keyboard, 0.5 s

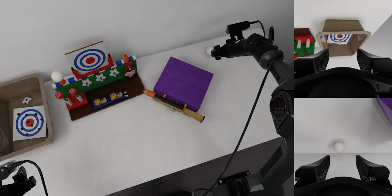R 307 651 487, -15 84 53, -96 0 -27, 58. L -371 553 1, -38 72 58, -89 -10 -46, 55. Camera 767, 0 92 39, 100 0 0

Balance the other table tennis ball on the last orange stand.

R> d5 f20 w19 i1 L> d17 f6 s19 k2 l3
